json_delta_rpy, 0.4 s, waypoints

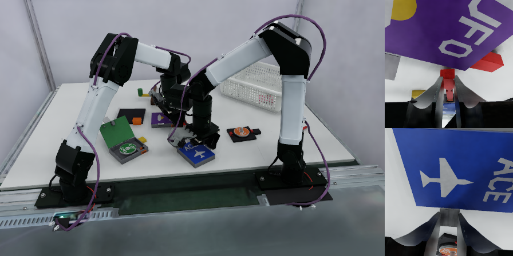R 159 -89 29, 0 0 -100, 86 51 0, 22. L 297 6 18, -7 -6 -100, 49 -87 1, 15. Camera -575 52 607, 82 -9 -56, -11 -99 0

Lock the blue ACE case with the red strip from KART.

{"right": {"position": {"x": -0.5, "y": 0.1, "z": 0.1}, "rotation": {"roll": 0.0, "pitch": 0.1, "yaw": 0.0}, "grip": 0.01}, "left": {"position": {"x": -15.1, "y": -7.6, "z": -1.2}, "rotation": {"roll": 0.2, "pitch": -0.5, "yaw": 0.5}, "grip": 0.00}}
